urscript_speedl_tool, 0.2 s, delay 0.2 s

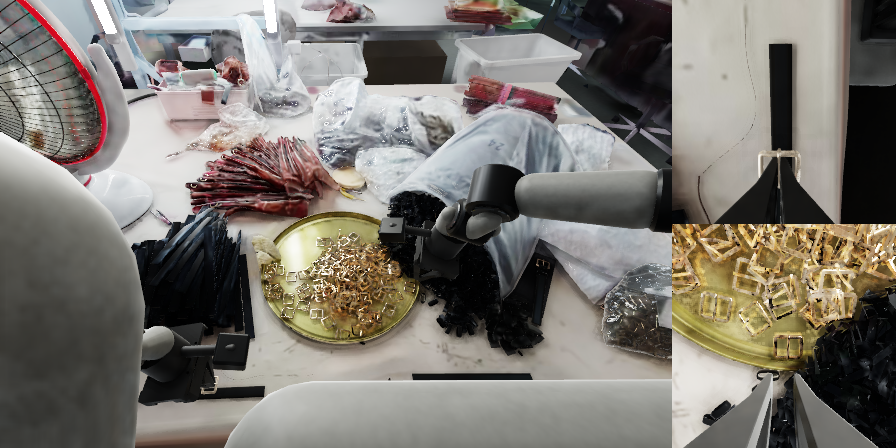R 164 523 373, -21 98 6, 24 -1 97, 13. L -196 541 179, 26 97 0, 3 -1 -100, 1. Base. Camera 590, 0 72 69, 100 -1 0

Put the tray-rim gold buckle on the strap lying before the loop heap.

speedl(in_tool([0.000, 0.003, 0.026, 0.01, -0.02, 0.00]), a=5) # right
rq_move(215) # right
speedl(in_tool([-0.034, 0.012, 0.014, -0.02, 0.00, -0.02]), a=5) # left
rq_move(255) # left
set_base([0.000, 0.000, 0.00])
